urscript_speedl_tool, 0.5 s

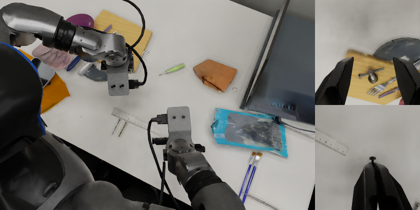R 46 705 175, -3 86 51, 100 -1 6, 2. L -105 698 356, -6 99 16, -100 -5 -8, 48. Camera 756, 0 94 35, 100 0 0

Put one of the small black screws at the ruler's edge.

speedl(in_tool([0.004, -0.052, 0.013, -0.17, -0.05, 0.29]), a=5) # right
rq_move(255) # right
speedl(in_tool([-0.050, 0.000, 0.004, -0.01, 0.02, -0.18]), a=5) # left
rq_move(106) # left
